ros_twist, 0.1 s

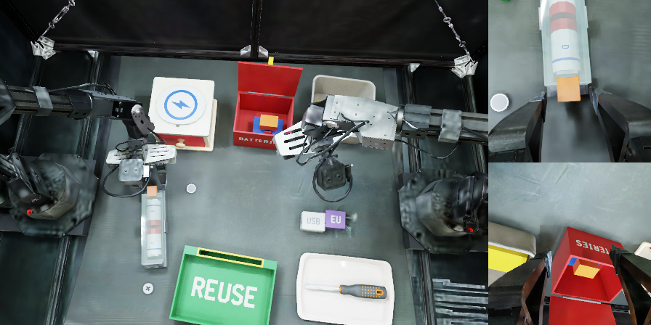R 100 -107 157, 6 8 -99, -34 94 6, 61. L 24 231 45, -57 -7 -82, -12 99 0, 44. Camera -182 12 923, 30 0 -95, 4 -100 1

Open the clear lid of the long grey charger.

right_twist: {linear: {x: 0.000, y: 0.000, z: 0.000}, angular: {x: 0.00, y: 0.00, z: 0.00}}
right_gripper: {position: 0.062}
left_twist: {linear: {x: -0.004, y: 0.002, z: -0.001}, angular: {x: 0.00, y: 0.00, z: 0.00}}
left_gripper: {position: 0.016}
